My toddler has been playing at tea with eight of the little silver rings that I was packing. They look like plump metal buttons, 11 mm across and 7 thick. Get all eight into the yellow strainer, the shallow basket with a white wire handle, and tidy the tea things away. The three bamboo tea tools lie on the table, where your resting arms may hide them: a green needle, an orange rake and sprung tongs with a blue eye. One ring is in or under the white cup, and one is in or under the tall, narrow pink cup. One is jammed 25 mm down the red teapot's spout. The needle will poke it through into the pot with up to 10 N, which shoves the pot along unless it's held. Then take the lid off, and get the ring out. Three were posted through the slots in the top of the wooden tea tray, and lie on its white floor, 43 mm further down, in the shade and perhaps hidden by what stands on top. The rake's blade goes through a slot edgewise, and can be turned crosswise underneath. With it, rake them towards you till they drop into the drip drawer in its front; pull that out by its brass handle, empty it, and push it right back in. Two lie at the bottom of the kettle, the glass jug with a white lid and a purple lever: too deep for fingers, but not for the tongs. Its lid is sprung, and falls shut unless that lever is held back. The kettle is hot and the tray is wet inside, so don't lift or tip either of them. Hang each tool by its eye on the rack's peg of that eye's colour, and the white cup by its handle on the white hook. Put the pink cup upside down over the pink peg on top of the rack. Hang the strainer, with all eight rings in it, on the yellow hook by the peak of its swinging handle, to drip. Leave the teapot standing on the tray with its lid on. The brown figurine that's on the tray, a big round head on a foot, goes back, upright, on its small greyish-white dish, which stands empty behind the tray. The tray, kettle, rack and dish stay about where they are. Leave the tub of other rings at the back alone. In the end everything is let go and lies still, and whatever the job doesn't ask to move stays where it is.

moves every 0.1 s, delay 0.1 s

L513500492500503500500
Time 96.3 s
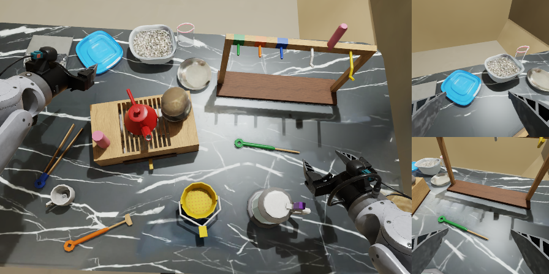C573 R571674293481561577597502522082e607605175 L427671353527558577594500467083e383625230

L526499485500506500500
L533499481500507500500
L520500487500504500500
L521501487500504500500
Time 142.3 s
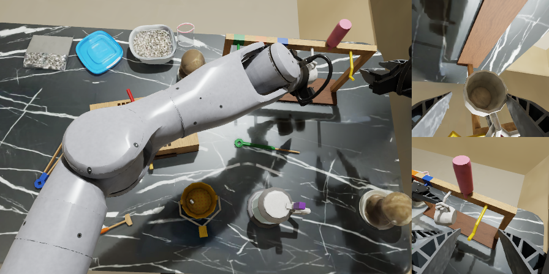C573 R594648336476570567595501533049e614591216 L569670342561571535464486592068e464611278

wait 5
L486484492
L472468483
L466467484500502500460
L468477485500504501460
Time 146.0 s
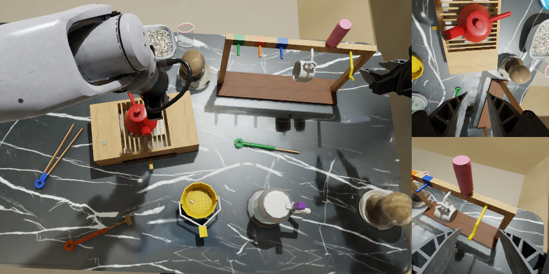C573 R594648336476570567595501533049e614591216 L483655321523596517488486598024e409566265

L464508492497498507500e496486489
L477505493498499504500e501486492
L477507494498499504500
L473512492497498505500
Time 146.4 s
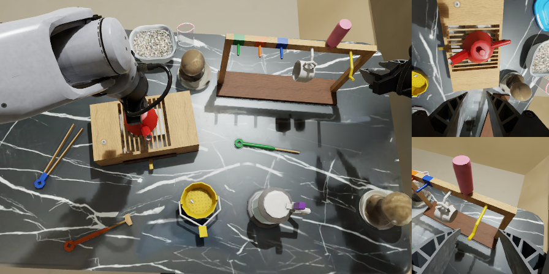C573 R594648336476570567595501533049e614591216 L471657319516598514488488598024e408563261

L467515490497497505500
L479510493498498503500
L481513492497498502500e500496497
L477518491497498503500e500497498
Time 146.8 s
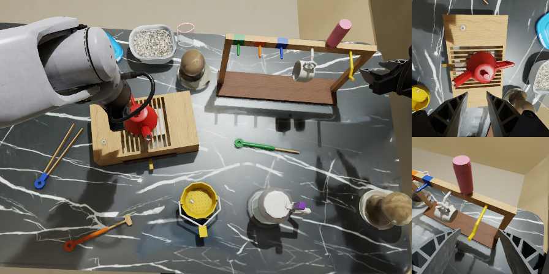C573 R594648336476570567595501533049e614591216 L461662317510599511485490598024e405563260

L470522490496497505500
L482514493497498502500
L484517492497497501500
L479522491497496502500
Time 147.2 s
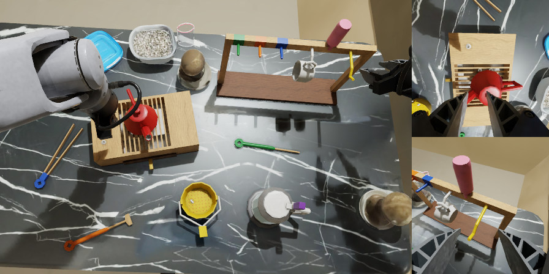C573 R594648336476570567595501533049e614591216 L453669314505600507483494598024e405563259

L474527489496496502500
L483517493497497501500
L484518494498497501500e501503503
L483522494498497502500e501505504
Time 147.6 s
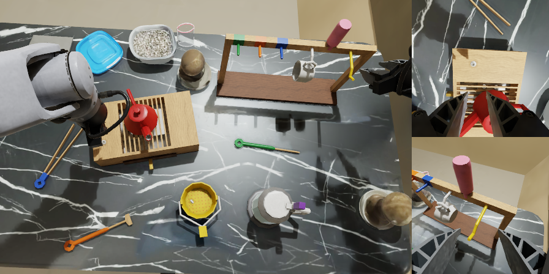C573 R594648336476570567595501533049e614591216 L445676311503600503479497598024e403566259

L481524492497497503500
L488518494498498501500
L493516497
L497515499
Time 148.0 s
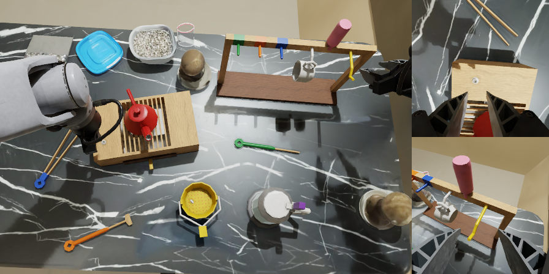C573 R594648336476570567595501533049e614591216 L439685309501600501476499597024e403569261

L498514499
L499511500
L500509500
L500508500
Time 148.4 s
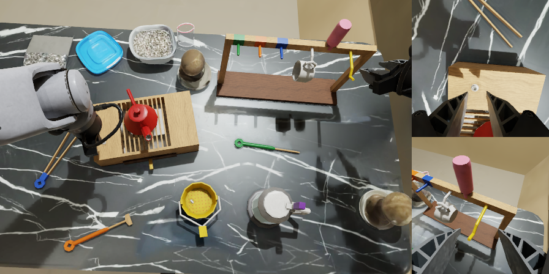C573 R594648336476570567595501533049e614591216 L438690309501600501475500597024e403572262

L501508500
L500507500
L500507500
L500504501
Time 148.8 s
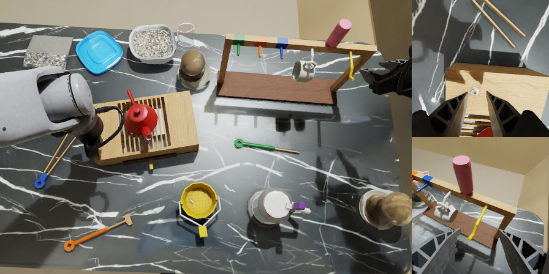C573 R594648336476570567595501533049e614591216 L438693309501600501476500597024e403573263

hold
hold
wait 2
L501502498
L501504496
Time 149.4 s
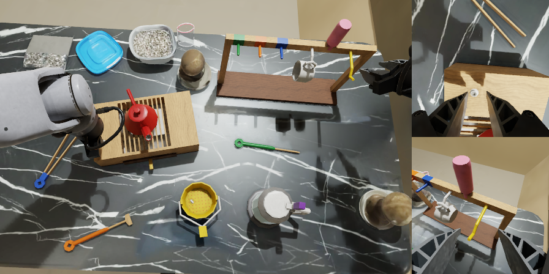C573 R594648336476570567595501533049e614591216 L438694309501600501476500597024e403574264

L501504494
L500505496
L499507497499500501500
L499506498
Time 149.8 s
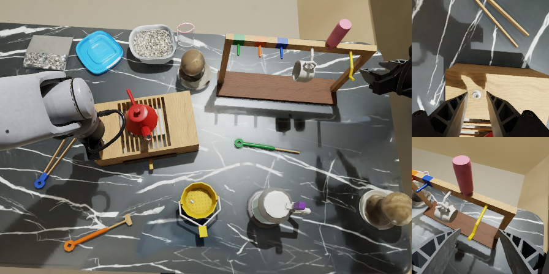C573 R594648336476570567595501533049e614591216 L438695308501600501476499597024e403575264

L500503500
L500502501
L500503500
L500500500
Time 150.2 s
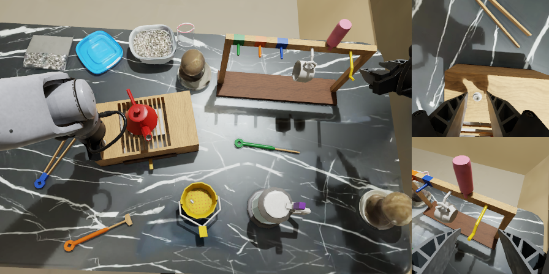C573 R594648336476570567595501533049e614591216 L438696308500600500476500597024e404575265

hold
L500499500
hold
L500500500500500500484
L499500499500500500484
L499500499500500500492
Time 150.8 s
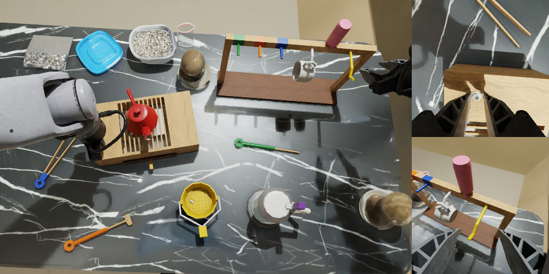C573 R594648336476570567595501533049e614591216 L439696308500600500476500597013e404575265

hold
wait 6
L501479500
L501458500
L504462502
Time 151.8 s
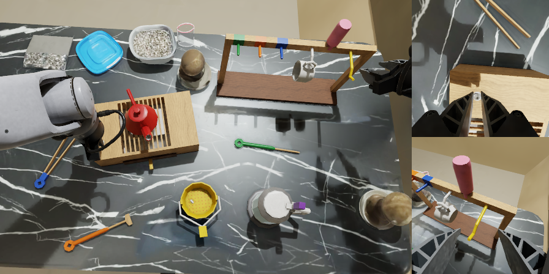C573 R594648336476570567595501533049e614591216 L438694307500600499476501597010e403574264

L506478499501501499500
L512491492499503498500
L516496491500504498500
L525502486500506497500
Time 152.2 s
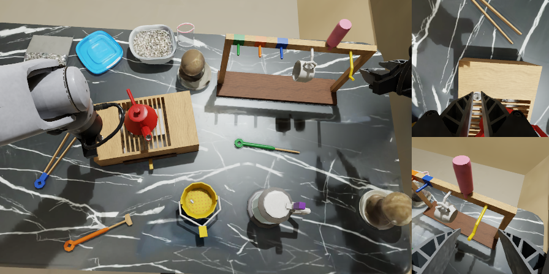C573 R594648336476570567595501533049e614591216 L442683306502600500478500598010e402568260

L531506484500507496500
L531509482499507496500
L531509482499508497500
L532509481499508497500e510503511
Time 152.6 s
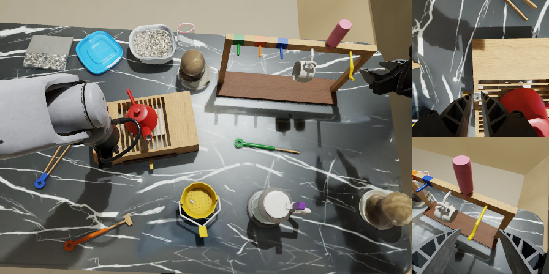C573 R594648336476570567595501533049e614591216 L451685301506600500486500599010e403568261

L532509481499508496500
L531509481500508496500
L532509481500507497500
L532509480499507497500
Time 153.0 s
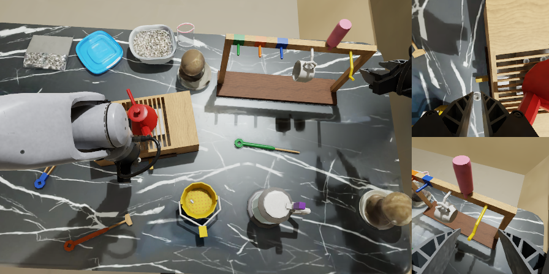C573 R594648336476570567595501533049e614591216 L465689293512599500498500600010e407571265

L531510481499508496500
L532510481499508496500
L531509481499508497500
L532509480499508497500
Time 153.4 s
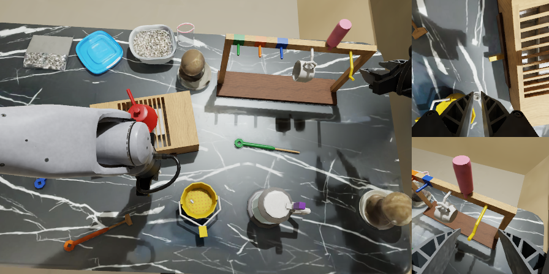C573 R594648336476570567595501533049e614591216 L477692285517599498508501600010e411574270

L532509480499507496500
L532509480499507496500
L532510481499508496500
L532510481499508496500
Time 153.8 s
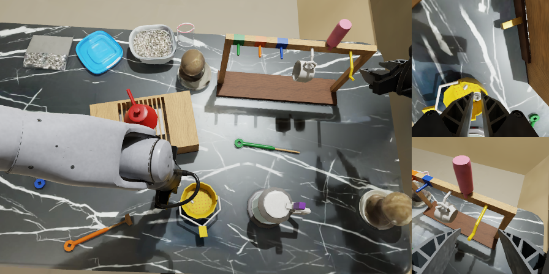C573 R594648336476570567595501533049e614591216 L489696278522598495518501598010e418579274

L526509485500506497500
L518513489500504498500
L513517493500503499500
L507514496
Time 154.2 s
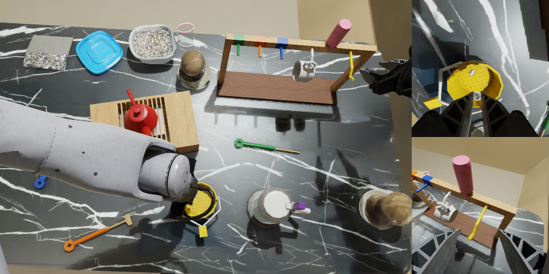C573 R594648336476570567595501533049e614591216 L498700272525597494526500597010e424584278

L503512498
L501512500
L500512499
L501510500
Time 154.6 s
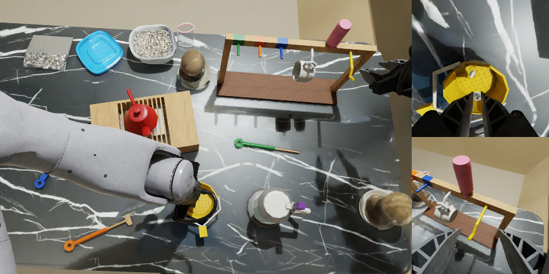C573 R594648336476570567595501533049e614591216 L500705271525597493527500596009e427588279

L501509500
L500508500
L500508500
L500508500
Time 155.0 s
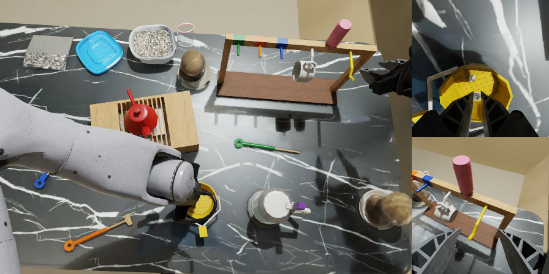C573 R594648336476570567595501533049e614591216 L500708271525597493527500596009e428590279

L500506500500500500515
L500503500500500500515
L501501501500500500509
hold
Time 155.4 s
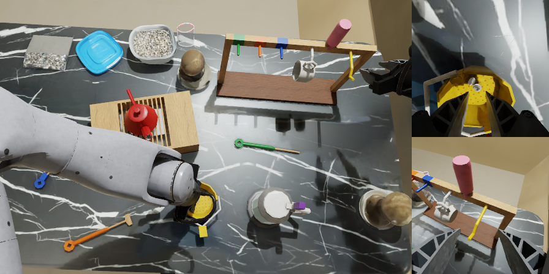C573 R594648336476570567595501533049e614591216 L500710271525597493527500596022e428591280

hold
hold
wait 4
L499477502500499500516
L499455505500497500516
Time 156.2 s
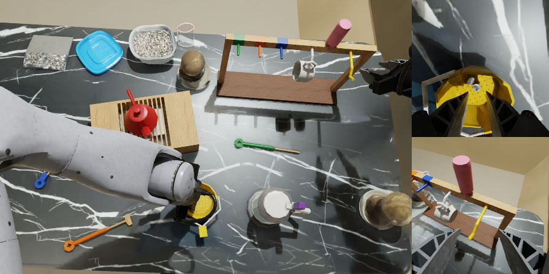C573 R594648336476570567595501533049e614591216 L500710271525597493527500596023e428591280

L497451519502490499508
L494460529502484498500
L492466533502481498500
L493467534502481499500
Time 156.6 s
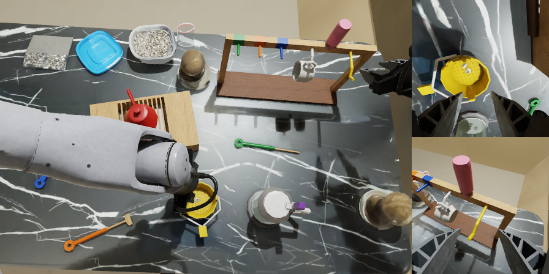C573 R594648336476570567595501533049e614591216 L498692279527596497510500600038e420581275

L493468533502481499500
L492469535502481498500
L490472534502481499500
L488475534502480500500e496483491
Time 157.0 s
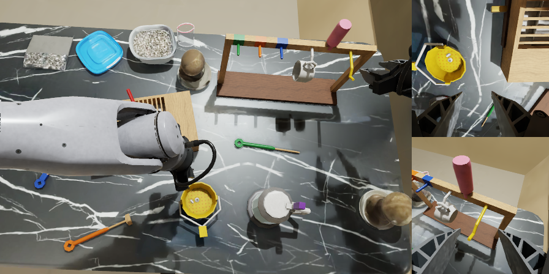C573 R594648336476570567595501533049e614591216 L496680291528596506482499598038e413577271

L487480532502481500500e499482493
L484483533503481501500
L482488530501481501500
L481491530501481500500
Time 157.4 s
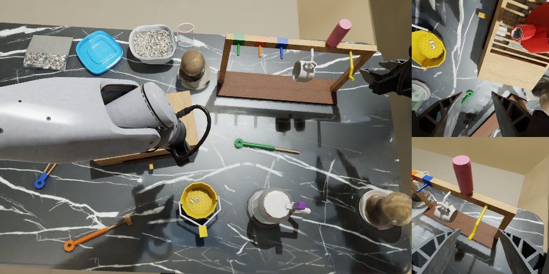C573 R594648336476570567595501533049e614591216 L491672304525596515455498589038e411572269

L480493530501481501500
L479495528500481501500e505490499
L479497527500481501500e507489500
L477497527501481502500
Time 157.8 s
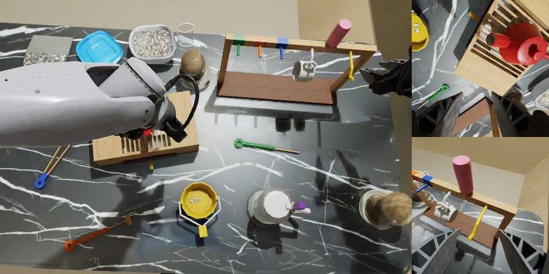C573 R594648336476570567595501533049e614591216 L484670315519596520432498573038e412570268

L478498524500481502500
L478499521499481502500
L478500519498481502500
L478500518498481501500
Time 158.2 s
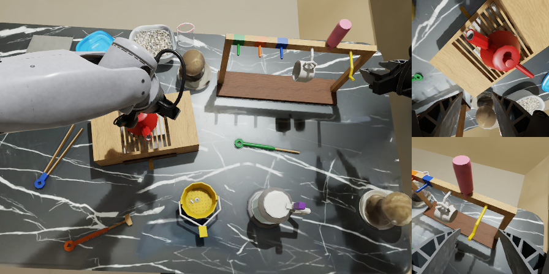C573 R594648336476570567595501533049e614591216 L476669324511597523414498551038e414569269

L478501517498482501500
L478502515497482501500
L479503514496481501500
L480503513496481501500
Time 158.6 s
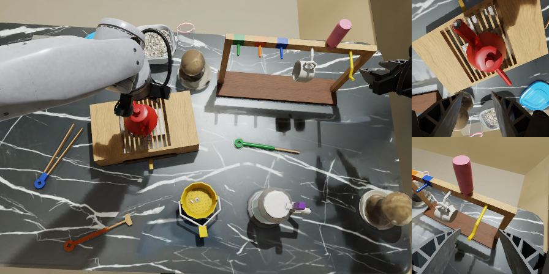C573 R594648336476570567595501533049e614591216 L468670331504598521403499525038e416569270

L482505511496482501500
L484506510495482500500
L486507508495482500500
L487507507495482500500
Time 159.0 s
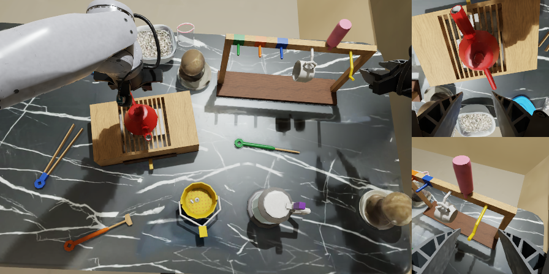C573 R594648336476570567595501533049e614591216 L462672336500599514400500498038e419571272

L493505504496490500500
L493505504497491499500
L494506502496489499500
L492506503496489500500
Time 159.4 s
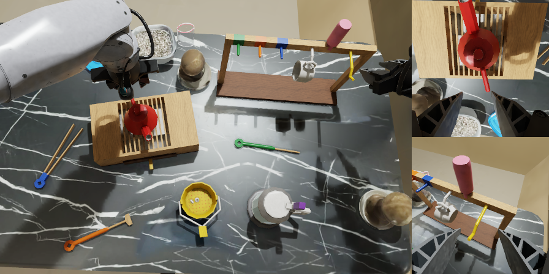C573 R594648336476570567595501533049e614591216 L459674337499600508402501480038e421574274

L494506503496490499500
L494506503496490499500
L494506503496489499500
L495504502497492500500
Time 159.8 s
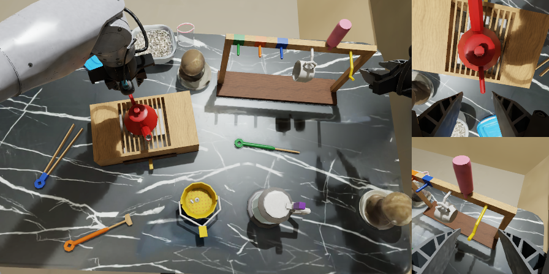C573 R594648336476570567595501533049e614591216 L457676339500600502406501465038e423577276

L497502501499497500500
hold
hold
hold
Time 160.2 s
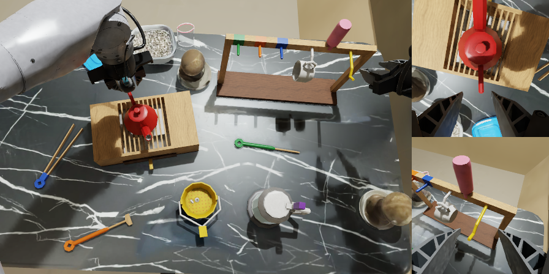C573 R594648336476570567595501533049e614591216 L456677339500600500408500461038e424578276

hold
L498511497500499500500
L498520496
L498517494
L498514496499499500500
L499514499
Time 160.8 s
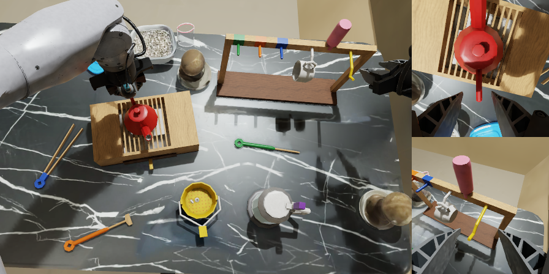C573 R594648336476570567595501533049e614591216 L456682338500600500408500460038e424580277

L498515499
L499509500
L499507500
L500507501
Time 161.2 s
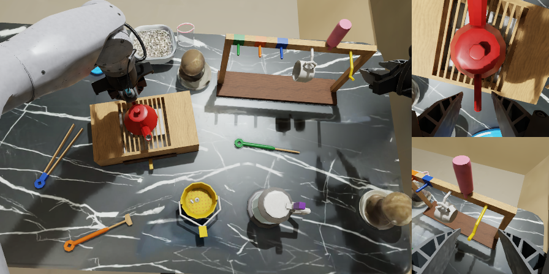C573 R594648336476570567595501533049e614591216 L456687338501600500409501459038e424583278

L500508500
L499508500
L499508500
L499508500
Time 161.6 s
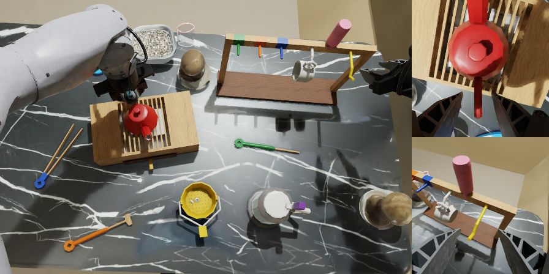C573 R594648336476570567595501533049e614591216 L456690338501600500409501459038e425585278

L500504500500500500463
L499501500500500500463
L499500501500500501477
L499500501500500501493
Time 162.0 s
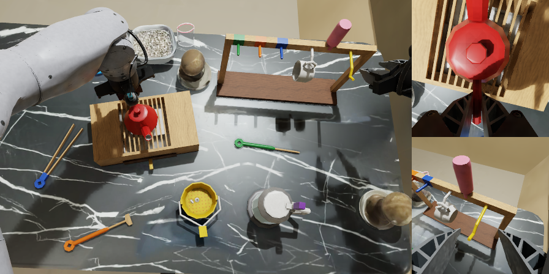C573 R594648336476570567595501533049e614591216 L456691338501600500409501459009e425586278

L499500501500500500493
L499500500500500500493
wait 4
L499478500500499500493
L499455500
L497452499502492500493
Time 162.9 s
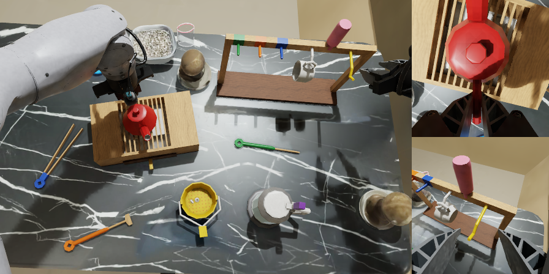C573 R594648336476570567595501533049e614591216 L455689337500600499409499459009e424585278

L494463493502485500493
L491478487500483500493
L490484488500482500493
L490489487500482500493
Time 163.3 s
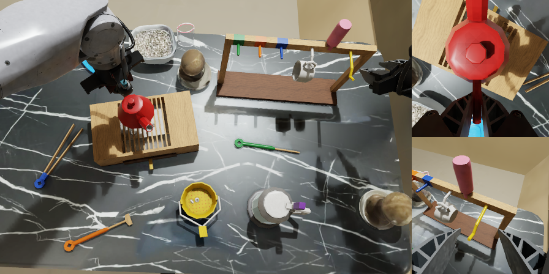C573 R594648336476570567595501533049e614591216 L452673334500600501420500440009e418575273

L490490487500483500493
L490492487500483500493
L490493488500482500493
L490495487499482499493
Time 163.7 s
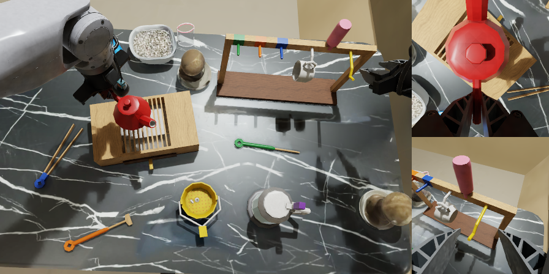C573 R594648336476570567595501533049e614591216 L448670329499600501439500421009e412572269

L491497487500482499493e484501489
L490498487500482500493
L492498486499483499493
L492498487500483500493
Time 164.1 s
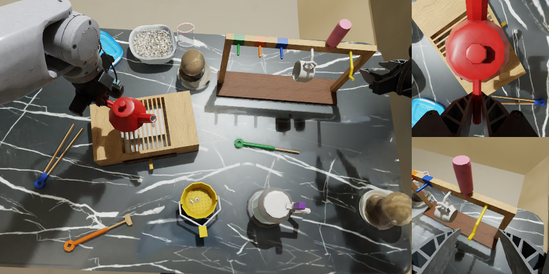C573 R594648336476570567595501533049e614591216 L443669324500600500463500407009e406572265

L491499487500482500493
L491500487500482499493
L490501488500482499493
L491503487500482500493
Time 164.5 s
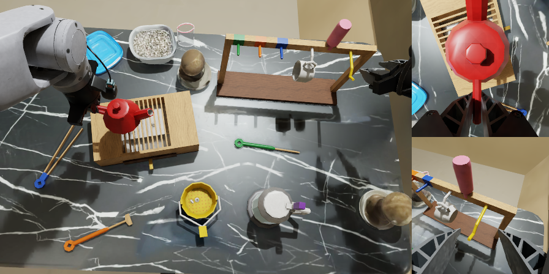C573 R594648336476570567595501533049e614591216 L439670319499600500489500401009e401572261

L491504487500482500493
L492507487500483499493
L491510487500482499493
L492513486499482499493
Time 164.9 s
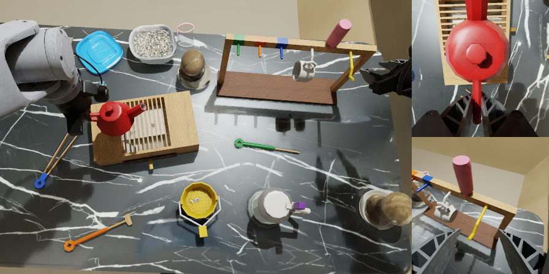C573 R594648336476570567595501533049e614591216 L434672314499600501516501401009e395574257

L492515486499483499493
L492519487500483499493
L493521487500483499493
L496515490499490499493
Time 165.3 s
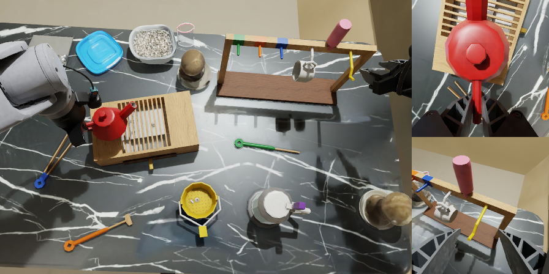C573 R594648336476570567595501533049e614591216 L430678310499600501539501408009e391579253

L500513495499496499493e502500503
L501513500e505497507
L498513501
L499511501500499500493
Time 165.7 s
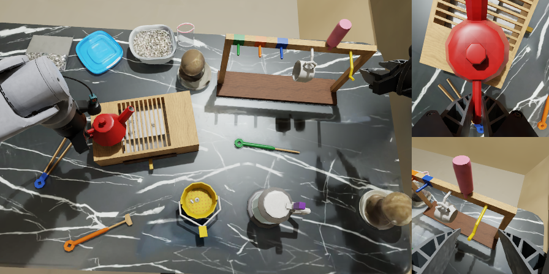C573 R594648336476570567595501533049e614591216 L429685307500600500548500412009e390582253

L501509499
L501507500e506494506
L501507501e508491507
L498503502
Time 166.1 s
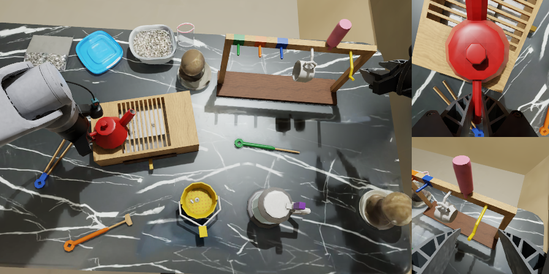C573 R594648336476570567595501533049e614591216 L429689307501600499549499413009e391582254

L500503502
L501505503
L501504502e505495505
Le505494504
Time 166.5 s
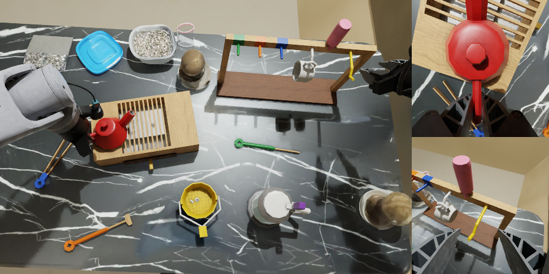C573 R594648336476570567595501533049e614591216 L429691307500600500549500413009e392581256

L500498502501500501527
L500499502501499500527
L502499500500500500519
hold
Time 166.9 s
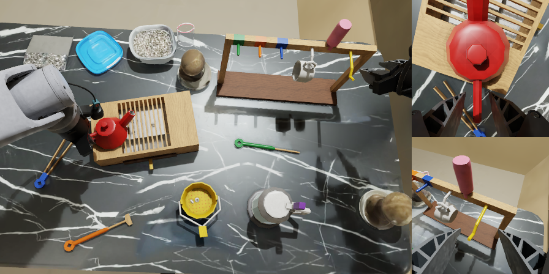C573 R594648336476570567595501533049e614591216 L428691307499600500549500413032e393580256

hold
hold
hold
hold
hold
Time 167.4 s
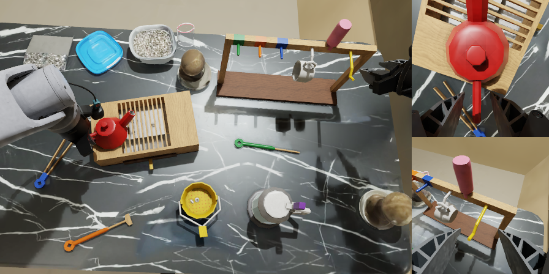C573 R594648336476570567595501533049e614591216 L429691307499600500549500413034e393580256

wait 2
R497501499501497496491 L500485500
R494502497503494492491 L500470500
R492502497504493491494 L499462502
R495501498502496494500 L499477502
R494501497502494492500 L498481501503499496505e499482488
